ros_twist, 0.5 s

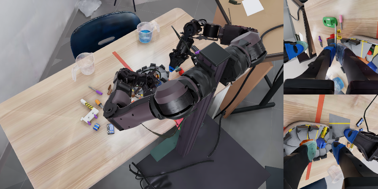R 235 -70 177, -12 52 -84, -26 80 54, 24. L 227 8 145, -22 -77 -60, 14 59 -80, 1. Camera -261 462 1105, 43 -31 -85, -59 -81 0

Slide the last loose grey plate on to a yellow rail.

right_twist: {linear: {x: 0.001, y: 0.007, z: 0.003}, angular: {x: -0.10, y: 0.03, z: 0.03}}
right_gripper: {position: 0.023}
left_twist: {linear: {x: 0.004, y: -0.002, z: 0.003}, angular: {x: 0.00, y: -0.05, z: -0.05}}
left_gripper: {position: 0.000}
